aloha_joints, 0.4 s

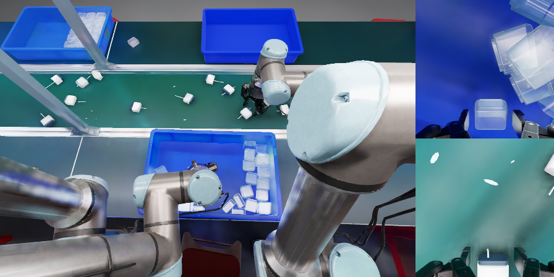R joints 89 -61 107 -133 -86 -130, 568 -173 -7, -5 7 -100, -77 -64 0, 62. L joints 8 -89 144 -139 -66 -105, 283 54 24, 39 16 -91, -38 92 0, 61. Camera 74 -7 765, 41 2 -91, 2 -100 -1
[0.143, -1.546, 2.518, -2.433, -1.152, -1.839, 0.70, 1.562, -1.064, 1.861, -2.318, -1.503, -2.266, 0.70]

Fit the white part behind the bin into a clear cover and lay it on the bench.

[0.141, -1.528, 2.524, -2.455, -1.153, -1.843, 0.66, 1.560, -1.053, 1.864, -2.329, -1.503, -2.264, 0.66]
